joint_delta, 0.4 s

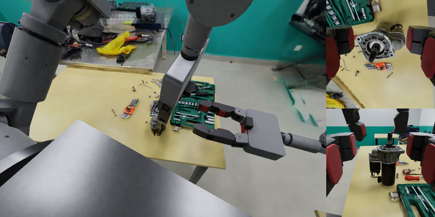R joints 165 -79 -30 28 -153 -87 62, 499 68 217, -18 98 3, 98 18 -1, 106. L joints -44 99 12 -72 -125 98 14, 472 185 232, 17 21 -96, -99 5 -16, 106. Torso joints 461. Base. Head 29 50. Camera 129 31 674, 56 31 -76, 48 -88 0

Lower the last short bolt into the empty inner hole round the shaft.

R500500503500499500500499 L484505491519486523506500 B500500500 E500500
